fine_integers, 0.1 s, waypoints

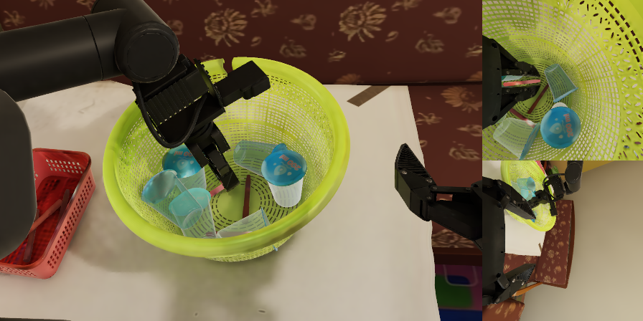R 370 -334 285, 93 25 -28, 26 -96 1, 108. L 499 -37 23, 13 -15 -98, -81 -59 -2, 24. Camera 3 -193 698, 61 16 -77, 10 -99 -12
36958,-33362,28457,-23756,-3239,-17827,10800,49931,-3703,2323,27259,-13847,2783,2414

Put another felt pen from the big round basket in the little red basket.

36958,-33362,28456,-23756,-3239,-17827,10800,49893,-3683,2281,27248,-13855,2605,1781
